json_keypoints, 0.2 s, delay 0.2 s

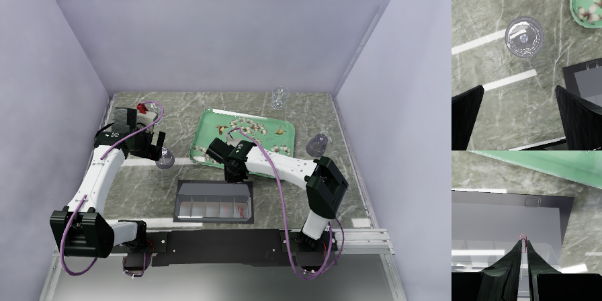R 211 -39 90, 35 0 -94, 5 -100 2, 6. L 290 276 168, 54 -16 -83, -29 -96 -1, 86. Camera -178 6 948, 52 -1 -86, -1 -100 1
{"right": {"points": [168.8, -38.8, 202.4, 210.2, -26.1, 89.7, 211.5, -51.6, 90.2]}, "left": {"points": [225.1, 294.2, 267.2, 274.5, 224.7, 167.4, 305.8, 326.4, 168.8]}}

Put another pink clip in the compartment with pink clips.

{"right": {"points": [78.6, -10.6, 227.7, 126.2, -3.3, 117.2, 125.4, -24.5, 117.6]}, "left": {"points": [225.4, 294.4, 267.2, 274.7, 224.7, 167.5, 306.1, 326.3, 168.7]}}
